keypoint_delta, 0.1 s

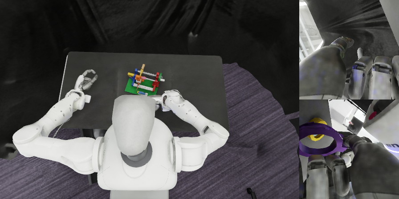R -39 1128 267, -62 45 -65, 65 -17 -74, 13, tips -35 -88 192, -34 -108 192, -17 -77 100, 3 -78 93, 23 -84 83. L -329 1055 493, 83 18 54, -56 34 75, 21, tips -43 80 196, -41 109 196, -20 75 101, 1 77 96, 18 80 85. Camera 1240, 1 95 30, 100 -1 0

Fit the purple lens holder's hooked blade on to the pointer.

R500500511503479484486482504 L500500500498502503502498497r500500500l500500500
